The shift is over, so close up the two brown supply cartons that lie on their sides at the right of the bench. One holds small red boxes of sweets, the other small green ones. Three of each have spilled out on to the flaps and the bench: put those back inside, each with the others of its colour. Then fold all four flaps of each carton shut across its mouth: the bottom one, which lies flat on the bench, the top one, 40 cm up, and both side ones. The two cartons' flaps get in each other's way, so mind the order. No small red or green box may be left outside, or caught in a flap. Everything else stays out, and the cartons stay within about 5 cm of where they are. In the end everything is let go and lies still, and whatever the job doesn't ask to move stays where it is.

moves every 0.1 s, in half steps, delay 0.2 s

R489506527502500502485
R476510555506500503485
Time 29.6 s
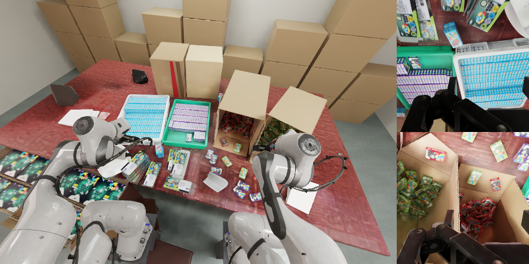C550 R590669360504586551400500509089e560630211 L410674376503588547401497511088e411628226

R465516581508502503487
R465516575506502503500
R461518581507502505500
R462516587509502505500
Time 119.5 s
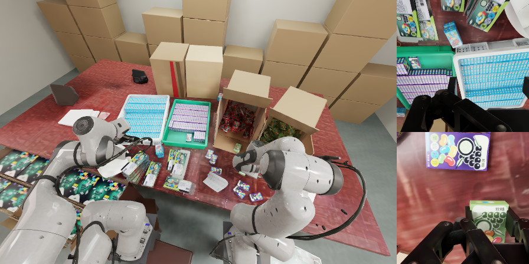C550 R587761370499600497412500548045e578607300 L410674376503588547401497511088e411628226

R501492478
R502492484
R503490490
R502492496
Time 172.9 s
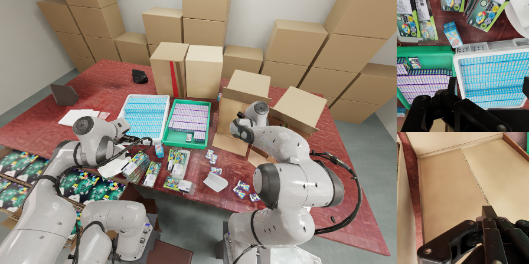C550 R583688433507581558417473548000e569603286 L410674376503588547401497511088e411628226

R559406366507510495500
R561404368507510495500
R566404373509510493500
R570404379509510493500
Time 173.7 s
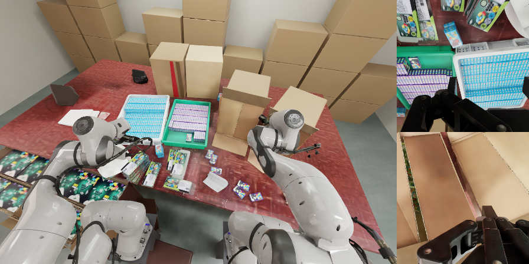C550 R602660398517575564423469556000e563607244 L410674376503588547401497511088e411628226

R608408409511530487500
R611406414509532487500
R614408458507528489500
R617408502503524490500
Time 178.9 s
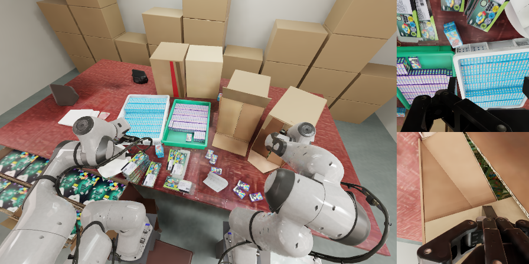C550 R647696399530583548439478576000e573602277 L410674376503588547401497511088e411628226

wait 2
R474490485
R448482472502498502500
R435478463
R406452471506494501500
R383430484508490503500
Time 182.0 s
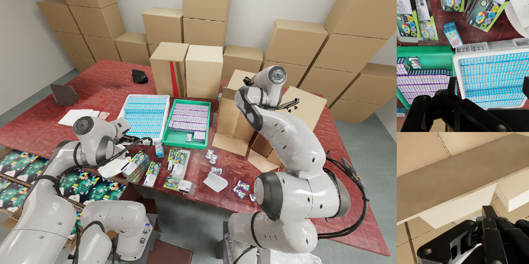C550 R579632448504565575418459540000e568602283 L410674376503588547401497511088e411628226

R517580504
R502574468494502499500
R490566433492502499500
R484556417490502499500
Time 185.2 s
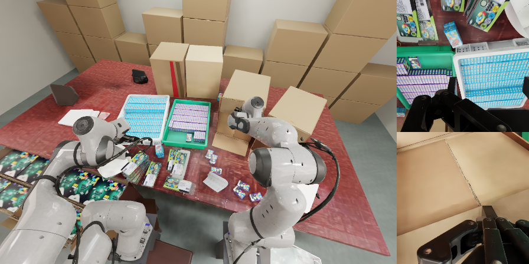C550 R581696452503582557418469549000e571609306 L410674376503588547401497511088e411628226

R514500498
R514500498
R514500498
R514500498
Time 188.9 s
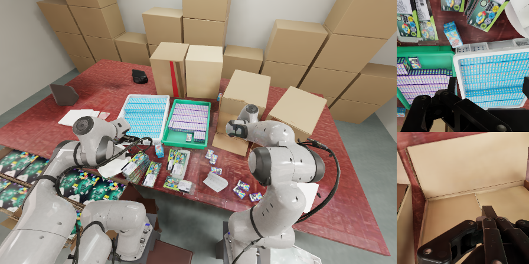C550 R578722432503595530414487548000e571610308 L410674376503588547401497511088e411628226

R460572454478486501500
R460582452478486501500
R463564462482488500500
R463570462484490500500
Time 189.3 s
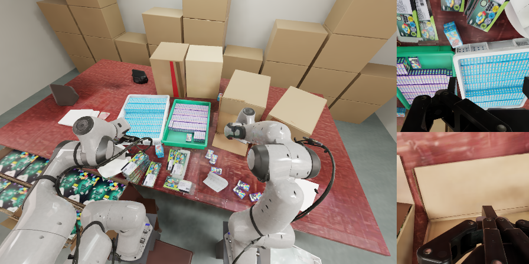C550 R576733427502598520412492546000e571612312 L410674376503588547401497511088e411628226

R463574460482490502500
R462582454480490502500
R465564462484490502500
R466568466484490502500
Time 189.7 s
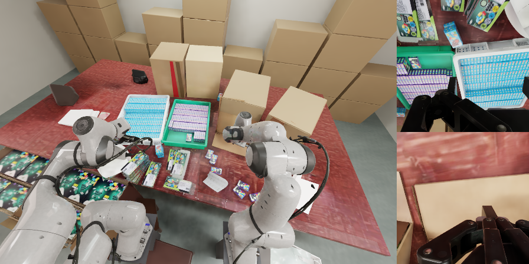C550 R574744422501599512411496545000e572615317 L410674376503588547401497511088e411628226

R466572466484490500500
R466576466484490500500
R468580472486490500500
R474576481492492501500
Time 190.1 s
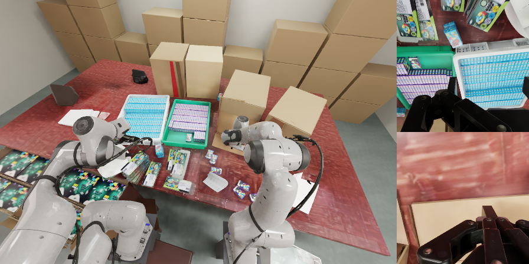C550 R573753419501600506410498543000e572618321 L410674376503588547401497511088e411628226

R478558488496494500500
R481542494
R483528496
R483518496
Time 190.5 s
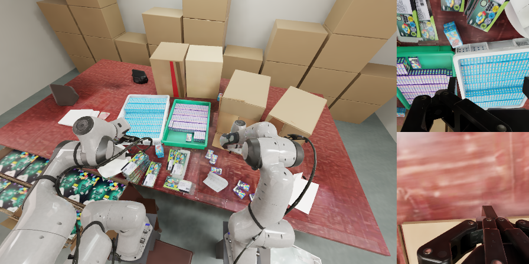C550 R571765416500600500409500542000e572623327 L410674376503588547401497511088e411628226

R483516496502494500500
R483512494502494500500
R483512494502494500500
R483510492500494498500
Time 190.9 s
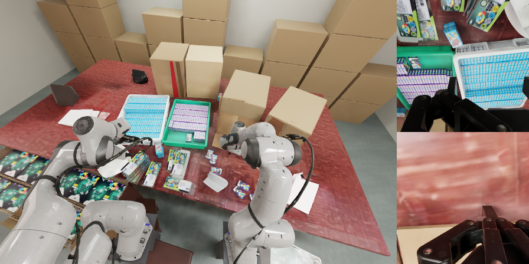C550 R571769416500600500409500542000e573625330 L410674376503588547401497511088e411628226

R483510492500494498500
R483508496
R486508500
R486508504
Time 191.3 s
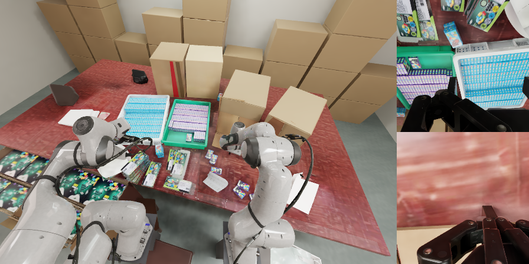C550 R571770416500600500409500542000e573626330 L410674376503588547401497511088e411628226

R489508505
R488506503
R491506505
R491504511
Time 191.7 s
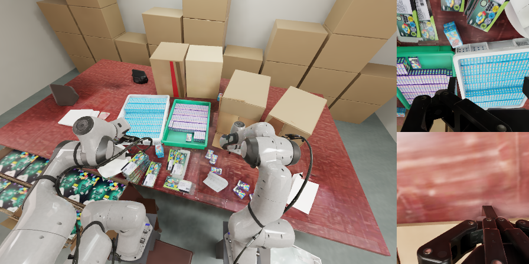C550 R571770418500600500409500542000e573626331 L410674376503588547401497511088e411628226

R491504511
R491504511
R491504511
R491504511504494500500
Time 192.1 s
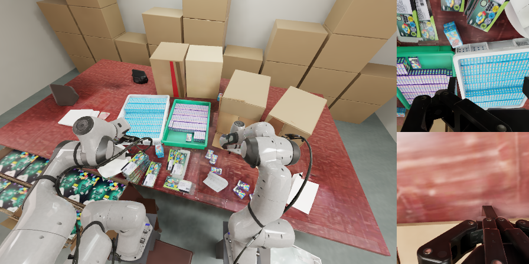C550 R571769418500600499409501542000e573626331 L410674376503588547401497511088e411628226

R491504511504494500500
R491504511504494500500
R491504511504494500500
R491504511504494500500
R491504511504494500500
R491504511504494500500
R491504511504494500500
R491504511504494500500
R491504511504494500500
R491504511504494500500
R497502508
R504500504
R504492504
R504484504
R505472505
R505460505
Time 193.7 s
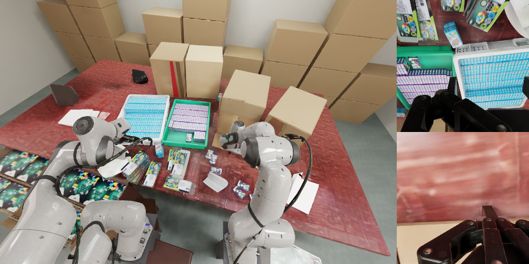C550 R571769418500600499409501541000e573626331 L410674376503588547401497511088e411628226

R505446505
R505434505
R499436494
R494444483
R489470475
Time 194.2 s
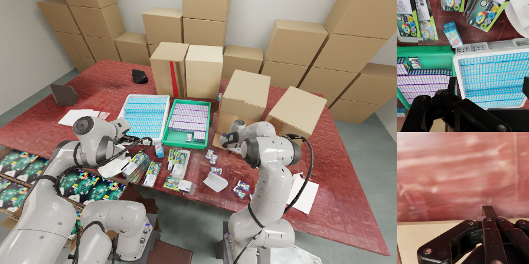C550 R572767418500600498409501541000e572625330 L410674376503588547401497511088e411628226

R486494465
R484520466
R482538468
R486536482
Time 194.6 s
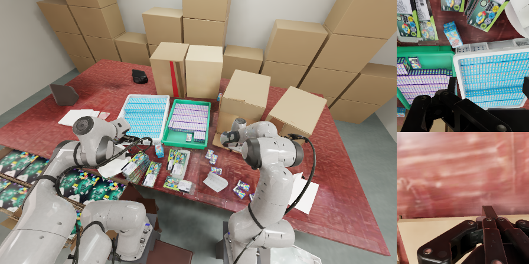C550 R573763418501600500409501541000e572623328 L410674376503588547401497511088e411628226

R489530495
R491518505
R492508515
R492500517
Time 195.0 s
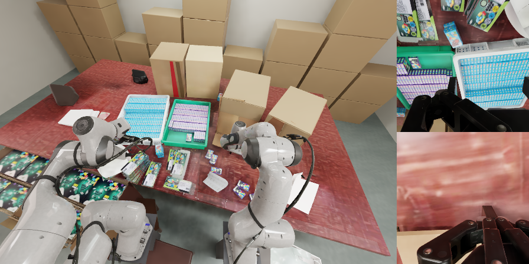C550 R573768416501600500409501541000e573625329 L410674376503588547401497511088e411628226

R492498515
R492484515
R492472515506496499500
R492452517510496499500
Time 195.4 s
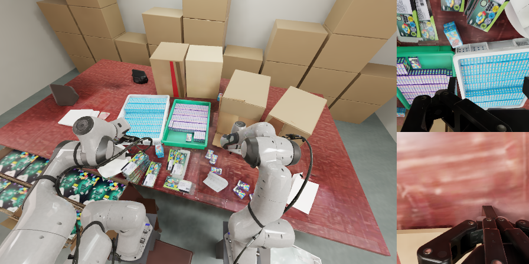C550 R573769417501600499409501541000e573626331 L410674376503588547401497511088e411628226

R492434519514496496500
R495408527519498494500
R498390530523500493500
R503382542529506491500
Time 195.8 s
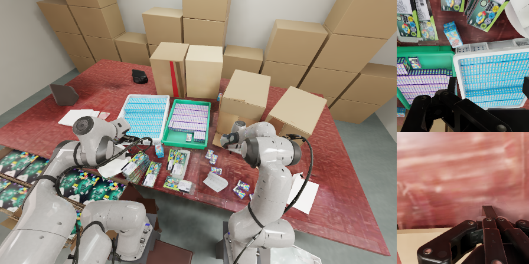C550 R573768418501600499409501541000e573626330 L410674376503588547401497511088e411628226

R506382548533510490500
R512390563533514492500
R515404573531516492500
R517426573526518495500
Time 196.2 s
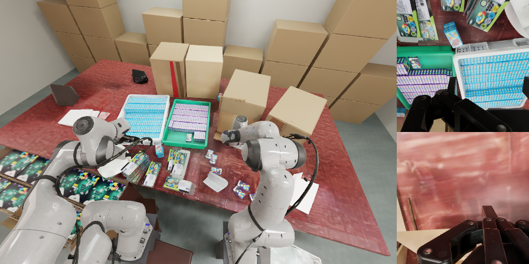C550 R576753424505599510410500544000e571620324 L410674376503588547401497511088e411628226

R513442575522518497500
R503460560516512498500
R501474560514512498500
R499486559512510499500
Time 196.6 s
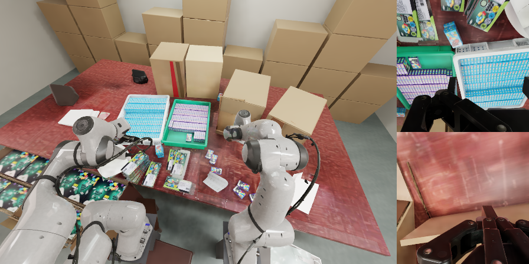C550 R581741436509597522415496552000e570618322 L410674376503588547401497511088e411628226

R497492557512510499500
R491498541508506499500
R488500536506502499500
R486500532506500499500
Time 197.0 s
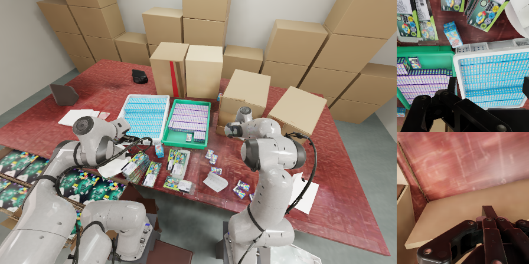C550 R584738443511596527418494557000e570620324 L410674376503588547401497511088e411628226

R485500530
R485500526
R482500518504500500500
R482500516
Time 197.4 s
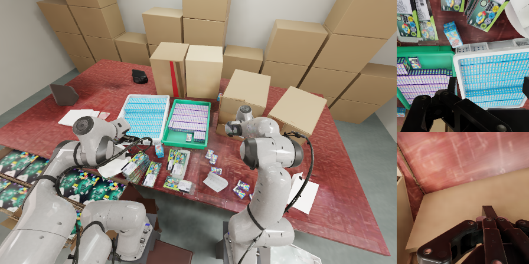C550 R586738449512595529419493558000e571622327 L410674376503588547401497511088e411628226

R482500516
R484500516
R482500516
R481502510
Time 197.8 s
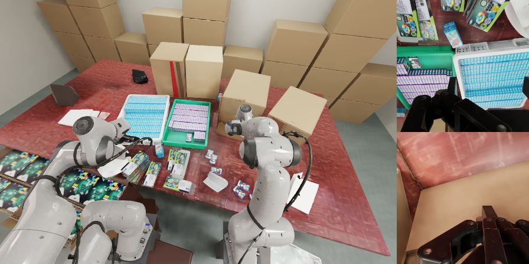C550 R587738451513595530419493559000e571624328 L410674376503588547401497511088e411628226

R479500507
R479500507
R479500507
R479500507
R479500507
R479500507
R481500506
R486500504
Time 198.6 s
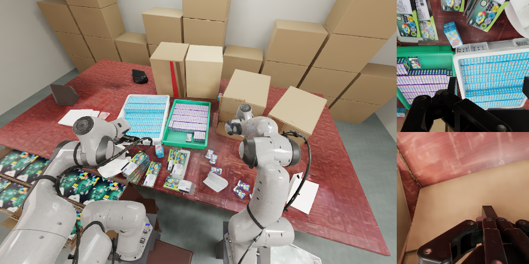C550 R587738452513595530419493559000e571624329 L410674376503588547401497511088e411628226

R494500501
hold
R504500498
R504500498
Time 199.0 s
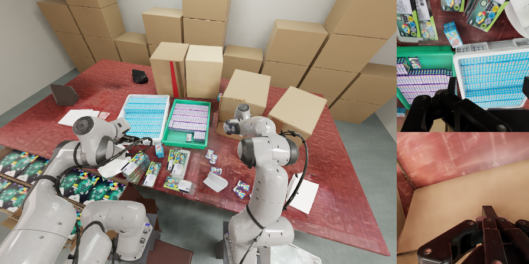C550 R584738453513595530419493558000e569625330 L410674376503588547401497511088e411628226

R504500498
R504500498
R504500498
R504500498
R504500498
R504500498
R494500468
R485500439
R481500426
R486500401494500503500
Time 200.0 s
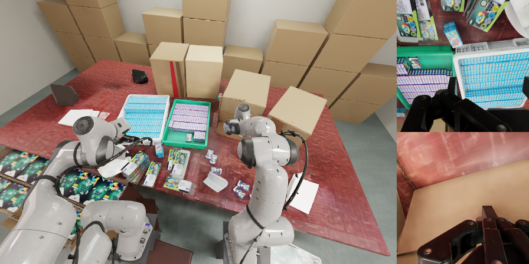C550 R585738453512594531419492558000e569624329 L410674376503588547401497511088e411628226

R495498386491502505500
R503498375487502506500
R502494397489502505500
R506496397489500507500
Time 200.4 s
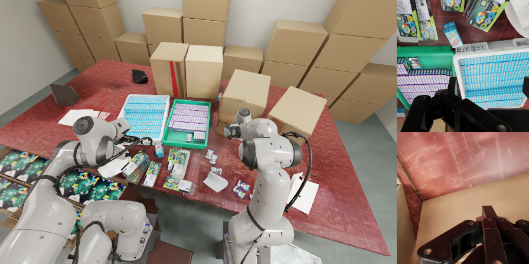C550 R584740444512595530419492559000e569621325 L410674376503588547401497511088e411628226

R508498394487500508500
R512502384487500510500
R505500405489498507500
R505500403489498507500
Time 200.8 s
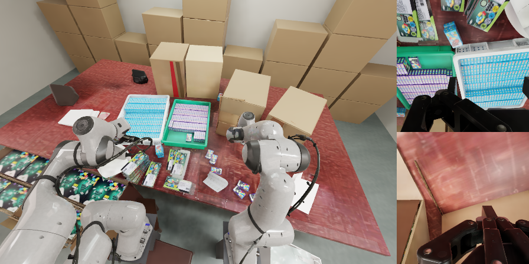C550 R587741434510596526421492560000e570617320 L410674376503588547401497511088e411628226

R506502399487498508500
R511506390485498510500
R505504409487498508500
R511506406487500508500
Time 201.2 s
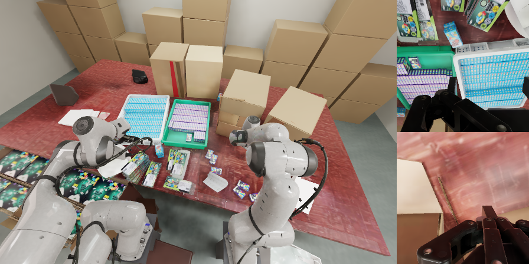C550 R592743422507598521422493562000e572613315 L410674376503588547401497511088e411628226

R513508404487502508500
R518512395485504508500
R510506414487502508500
R516508414487504506500
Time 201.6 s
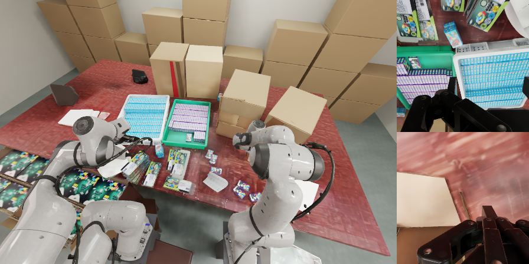C550 R596746411505598517423493563000e574611311 L410674376503588547401497511088e411628226

R522512413487506506500
R531518406485508506500
R523512421487506506500
R525514423489506505500
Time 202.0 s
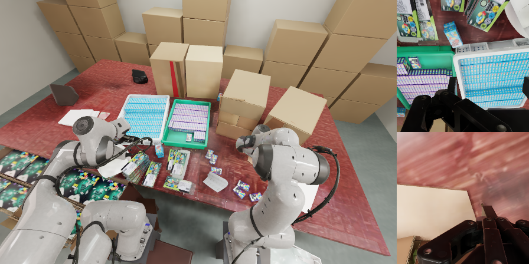C550 R601749403504599513425494566000e575610309 L410674376503588547401497511088e411628226

R527516422487508506500
R534522415487510506500
R524516429489506505500
R526524430489506505500
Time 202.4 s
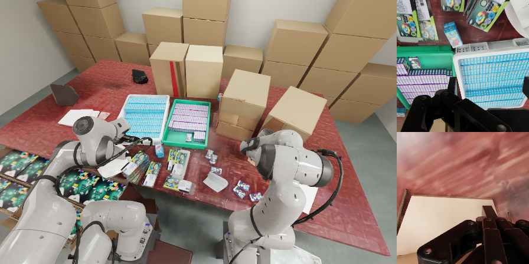C550 R607753394503600508428497570000e577610308 L410674376503588547401497511088e411628226

R526532432489506505500
R524538435489506505500
R516552452491504505500
R504560469495502505500
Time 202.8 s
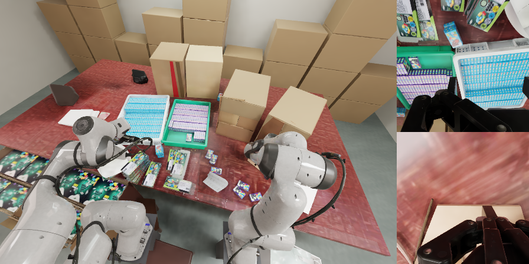C550 R615757384502600503433499574000e579610308 L410674376503588547401497511088e411628226

R494556485
R487546491
R485534494
R486524498
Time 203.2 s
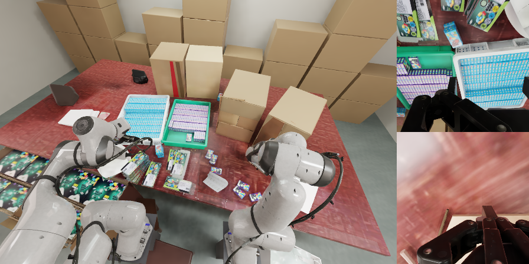C550 R618765379502600501435500576000e581613311 L410674376503588547401497511088e411628226

R486518500
R486514500
R486512502
R488512501
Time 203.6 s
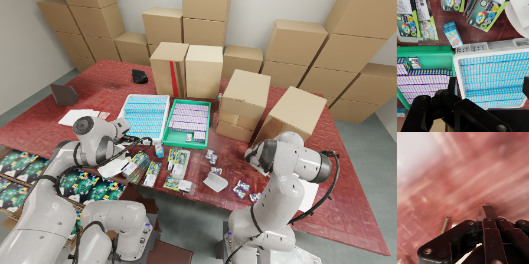C550 R618768379502600501435500576000e582614314 L410674376503588547401497511088e411628226

R488512501
R491510505
R493508507
R495506511
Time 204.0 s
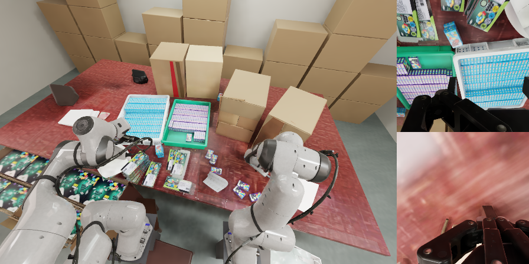C550 R617770379502600501435500576000e582615315 L410674376503588547401497511088e411628226

R498506514
R497506512
R497504512496498504500
R500502514496498504500
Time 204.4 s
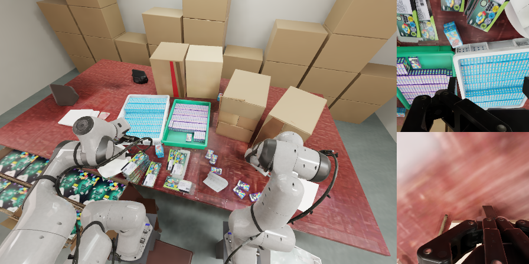C550 R619769380502600502435500576000e583616316 L410674376503588547401497511088e411628226

R500502514496498504500
R500502514496498504500
R500502514
R500502514
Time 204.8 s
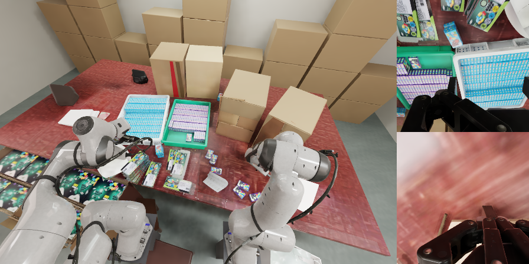C550 R619770380502600501434500576000e583616316 L410674376503588547401497511088e411628226

R500502514
R500502514
R500502514
R500502514
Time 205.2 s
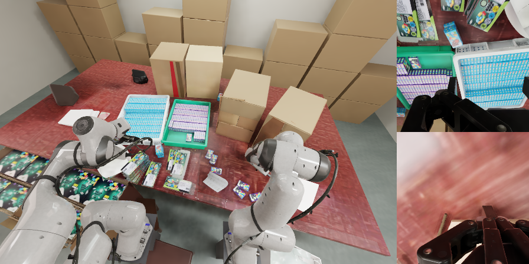C550 R619770380501600500434500575000e583616316 L410674376503588547401497511088e411628226

R500502514
R500502514
R500502514
R500502514
